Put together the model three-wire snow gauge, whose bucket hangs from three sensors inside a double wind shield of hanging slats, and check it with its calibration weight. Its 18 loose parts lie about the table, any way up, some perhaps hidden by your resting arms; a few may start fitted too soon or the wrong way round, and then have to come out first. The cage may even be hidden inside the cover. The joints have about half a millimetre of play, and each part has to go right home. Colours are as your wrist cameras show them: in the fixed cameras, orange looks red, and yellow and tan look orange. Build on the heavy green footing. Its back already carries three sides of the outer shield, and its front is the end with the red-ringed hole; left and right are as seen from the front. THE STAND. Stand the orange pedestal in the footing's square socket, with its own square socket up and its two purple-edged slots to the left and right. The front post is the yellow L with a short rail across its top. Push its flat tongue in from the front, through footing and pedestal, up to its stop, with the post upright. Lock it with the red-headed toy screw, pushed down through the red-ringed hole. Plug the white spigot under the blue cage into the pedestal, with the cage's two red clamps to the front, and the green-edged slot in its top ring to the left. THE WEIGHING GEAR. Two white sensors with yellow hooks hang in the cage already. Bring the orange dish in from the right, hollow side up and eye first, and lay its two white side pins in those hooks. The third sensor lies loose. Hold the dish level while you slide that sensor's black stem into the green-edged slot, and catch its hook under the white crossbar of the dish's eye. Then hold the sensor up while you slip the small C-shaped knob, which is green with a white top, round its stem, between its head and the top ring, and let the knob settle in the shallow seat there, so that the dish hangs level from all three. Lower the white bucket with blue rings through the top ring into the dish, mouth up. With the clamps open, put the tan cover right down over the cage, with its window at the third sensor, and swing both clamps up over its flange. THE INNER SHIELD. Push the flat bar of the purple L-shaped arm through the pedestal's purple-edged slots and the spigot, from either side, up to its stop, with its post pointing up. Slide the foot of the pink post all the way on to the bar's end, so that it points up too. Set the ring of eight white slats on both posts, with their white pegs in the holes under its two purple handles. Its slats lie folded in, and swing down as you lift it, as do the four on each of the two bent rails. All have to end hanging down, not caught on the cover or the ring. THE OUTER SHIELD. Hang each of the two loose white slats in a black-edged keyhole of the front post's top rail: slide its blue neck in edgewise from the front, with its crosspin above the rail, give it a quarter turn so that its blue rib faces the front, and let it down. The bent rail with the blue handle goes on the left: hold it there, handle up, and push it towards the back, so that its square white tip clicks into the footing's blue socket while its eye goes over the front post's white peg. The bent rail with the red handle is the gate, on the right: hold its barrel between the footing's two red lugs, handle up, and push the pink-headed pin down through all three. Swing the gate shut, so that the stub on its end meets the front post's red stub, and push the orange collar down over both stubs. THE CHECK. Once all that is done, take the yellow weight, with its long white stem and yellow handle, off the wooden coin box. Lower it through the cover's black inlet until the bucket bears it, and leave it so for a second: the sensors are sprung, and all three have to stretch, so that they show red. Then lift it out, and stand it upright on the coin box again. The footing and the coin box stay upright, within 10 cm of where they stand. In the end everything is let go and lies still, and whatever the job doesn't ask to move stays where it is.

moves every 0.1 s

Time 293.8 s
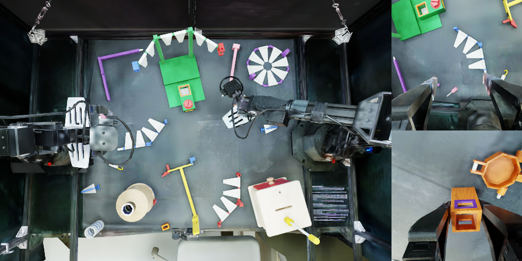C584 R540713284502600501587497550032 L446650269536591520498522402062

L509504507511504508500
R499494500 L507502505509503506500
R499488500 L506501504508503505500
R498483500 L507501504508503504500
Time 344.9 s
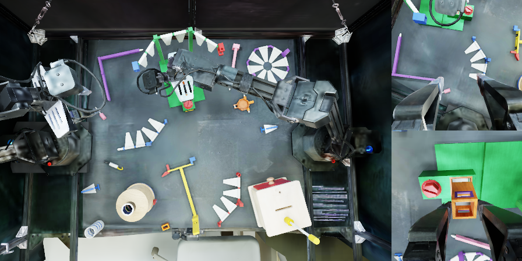C584 R489694308497600503477497597032 L436643284549584522542500409045

R502511500
R501508500
R501505500
R500502500
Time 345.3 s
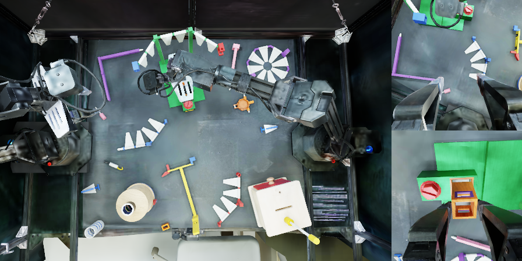C584 R489697308499600502477498597032 L436643284549584522542500409045

hold
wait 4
R499500500
R499501500
hold
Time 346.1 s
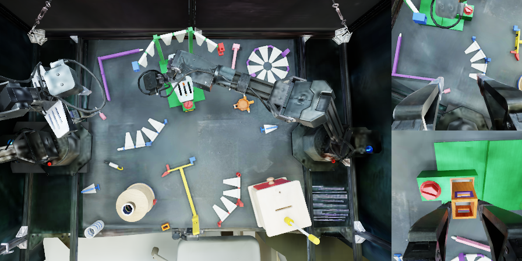C584 R489697308499600502477498597032 L436643284549584522542500409045

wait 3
R500501500
R500503500
R500503500
R501503499
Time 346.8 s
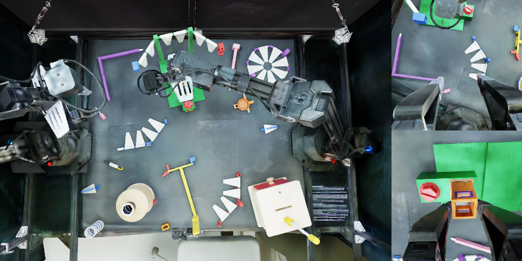C584 R489697308498600502477498597032 L436643284549584522542500409045

R502502499
R502502499
hold
hold
R501500499500500498490
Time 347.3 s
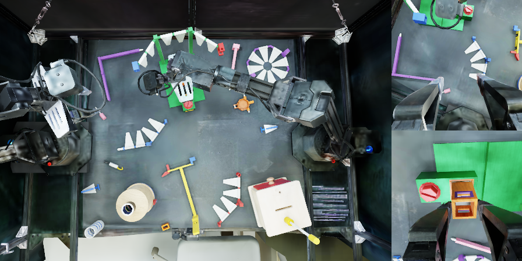C584 R489698308499600502477498597032 L436643284549584522542500409045

R501500499
hold
hold
hold
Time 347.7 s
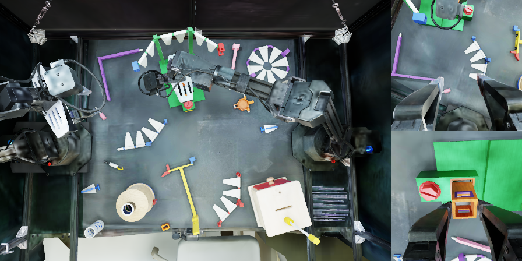C584 R490698308500600502477498597032 L436643284549584522542500409045

hold
hold
hold
hold
hold
R500501500
R500502500
R500502499
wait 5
R501502499
R501503499
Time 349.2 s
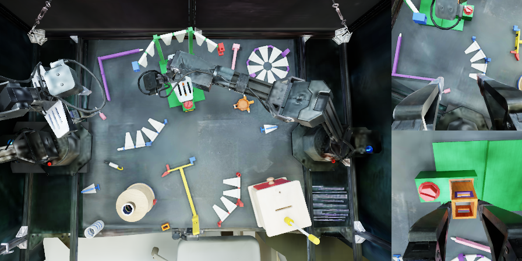C584 R489698308500600502477498597032 L436643284549584522542500409045

R501503500
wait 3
R501502500
R501504500
R501505500
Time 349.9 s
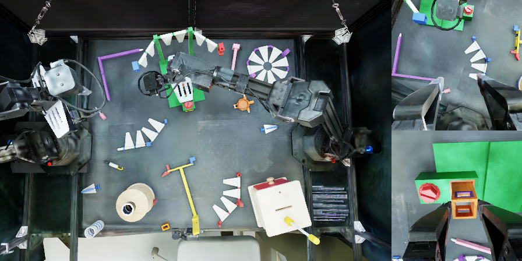C584 R489699308500600502477498597032 L436643284549584522542500409045

R501506500
R501505500
R501505500
R501505501
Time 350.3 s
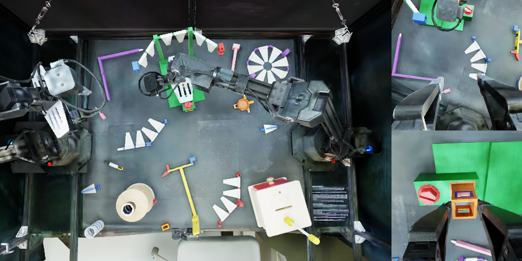C584 R489701308500600502477498597032 L436643284549584522542500409045

R501506501
R501506500
R501505500
R501505500
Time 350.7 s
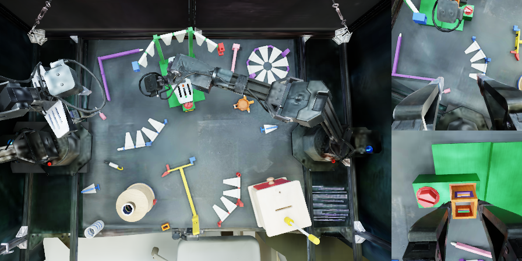C584 R489702308500600502477498597031 L436643284549584522542500409045

R501506501
R501506501
R500506500
R501505500
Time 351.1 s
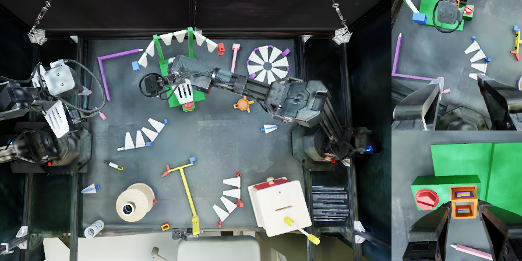C584 R489704308500600502477498597031 L436643284549584522542500409045

R501505500
R501506500
R501505500
R501506500
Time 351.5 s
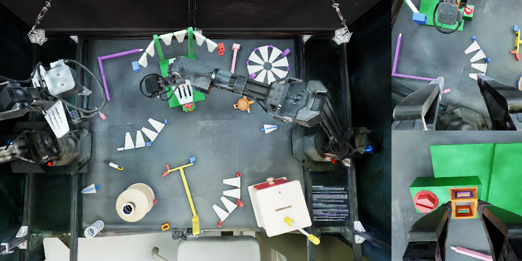C584 R489705308500600502477498597031 L436643284549584522542500409045

R501505499
R501503499
R501502499
R501502499
R501502499
R501502499
R501502499
R501502499
R501502499
R501501500
R500501500
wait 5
R500501500500500500514
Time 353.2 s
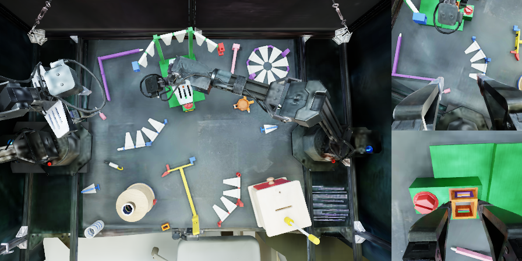C584 R489706308500600502477498597032 L436643284549584522542500409045

R500500500500500500514
R500500500500500500511
R500498500
R499498500
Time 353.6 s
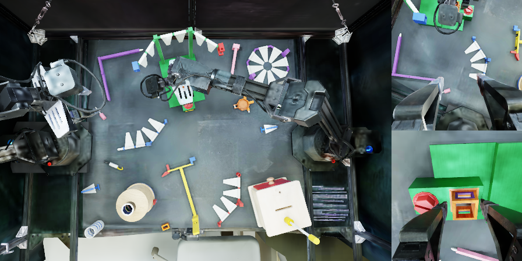C584 R490707308501600502477498597044 L436643284549584522542500409045

R500498500
R500498500
R500498500
R500497500
R500497500
R500497500
R500497500
R499497500
R499497500
R499497500
R499498500
hold
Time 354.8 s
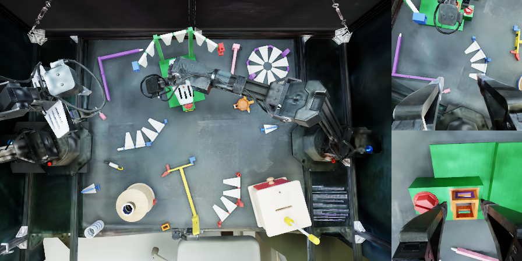C584 R490706308501600502477498597044 L436643284549584522542500409045

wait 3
L505497502502501499500
L511494502503503497500
L516492503505505496500
L517490503505506495500
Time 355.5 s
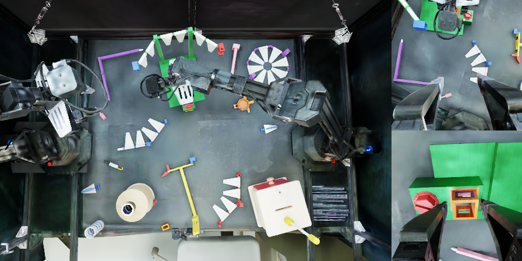C584 R490706308501600502477498597044 L439642285552582523539502408045

L518488503506506495500
L515489503505504495500
L515489502505504495500
L516488502505505495500
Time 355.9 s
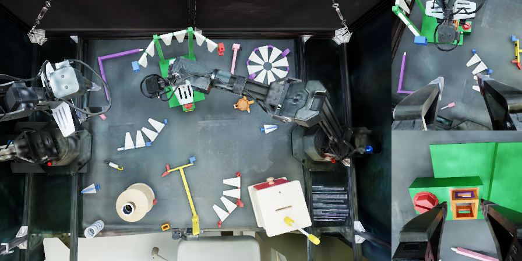C584 R490706308501600502477498597044 L443640286557578525535505406045

L517487501506506495500
L517487501506506495500
L518486501506505495500
L515488501505504495500
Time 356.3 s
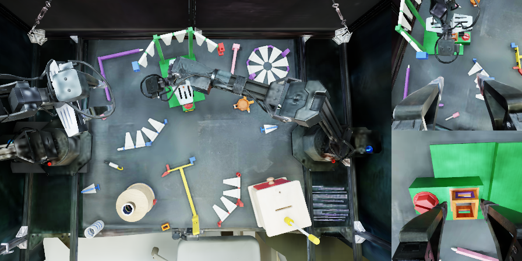C584 R490706308501600502477498597044 L448637287562574527530509405045

L515488501505504495496
L515486501505505495500
L517486500506506495500
L517485499506506494500
